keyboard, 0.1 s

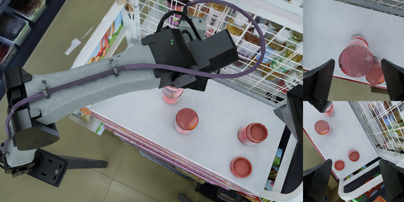R 257 368 114, -29 73 62, 83 -12 54, 86. L 67 553 233, 10 85 52, 98 1 -21, 86. Camera 732, 0 96 28, 100 0 0

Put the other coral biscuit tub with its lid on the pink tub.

R> f4 w1 L> d9 r9 s8 i2 e2 l3
